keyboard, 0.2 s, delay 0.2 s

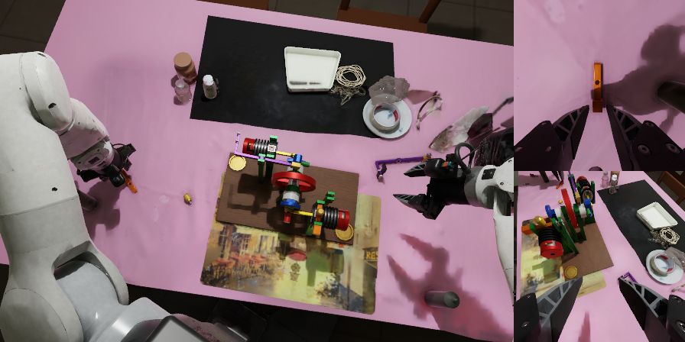R 338 754 223, -48 84 27, 48 -1 88, 56. L -388 931 321, -6 100 6, -80 -1 -60, 28. Camera 960, 0 95 33, 100 0 0

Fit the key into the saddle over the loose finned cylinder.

R> x1 L> f4 x1
